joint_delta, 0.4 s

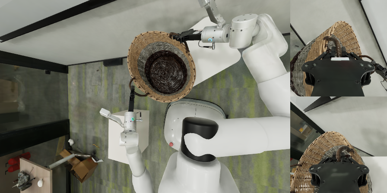R joints -62 6 76 -109 81 43 28, 108 -624 451, 86 -27 -43, -50 -64 -59, 13. L joints -43 -10 70 -82 -97 20 33, 323 -359 475, 20 -88 -42, -47 -46 75, 13. Camera 23 -349 1035, 37 4 -93, -93 -5 -37

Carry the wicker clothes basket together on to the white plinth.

R496504552445575547432487 L430510491484424497529487
